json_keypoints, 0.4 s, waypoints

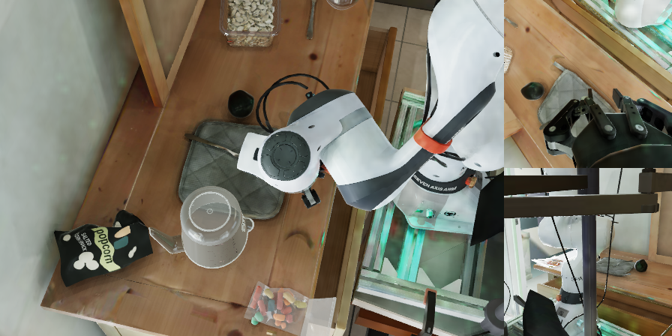R 256 126 76, 0 -43 -90, -68 66 -31, 44. Camera 172 698 1122, 14 -47 -87, -96 -29 0
{"arm": {"points": [255.9, 177.4, 183.7, 277.6, 104.6, 85.6, 234.0, 146.5, 65.5]}}

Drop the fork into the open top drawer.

{"arm": {"points": [372.8, 116.6, 206.7, 368.4, 78.8, 90.8, 360.8, 122.0, 85.4]}}
